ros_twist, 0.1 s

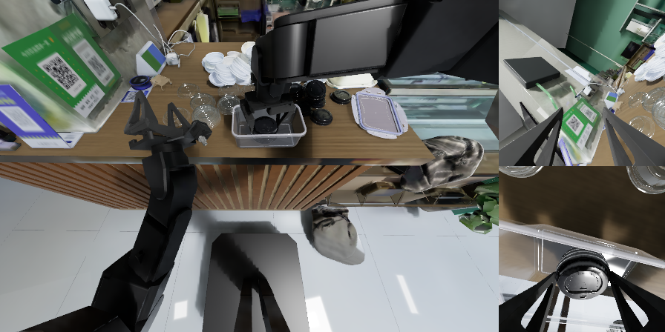R 528 -17 43, -1 1 -100, 29 -96 -1, 81. L 471 214 157, 85 23 46, 52 -38 -77, 60. Base. Camera 219 27 338, 50 1 -87, 0 -100 -1

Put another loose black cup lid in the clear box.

right_twist: {linear: {x: 0.000, y: 0.000, z: 0.000}, angular: {x: 0.00, y: 0.00, z: 0.00}}
right_gripper: {position: 0.093}
left_twist: {linear: {x: 0.000, y: 0.000, z: 0.000}, angular: {x: 0.00, y: 0.00, z: 0.00}}
left_gripper: {position: 0.060}
cmd_vel: {linear: {x: 0.000, y: 0.000}, angular: {z: 0.00}}
